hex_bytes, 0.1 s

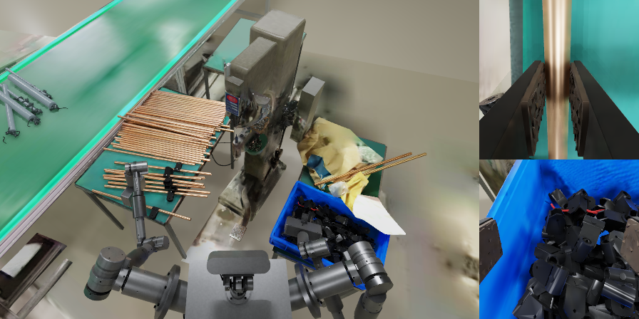R 306 1198 505, 21 66 72, 96 0 -28, 77. L -541 1363 656, -11 99 -12, 29 14 95, 15. Camera 1389, 1 82 57, 100 -1 0

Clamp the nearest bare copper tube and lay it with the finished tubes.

7F881E8038047DD80000B80180480B800800800FFF
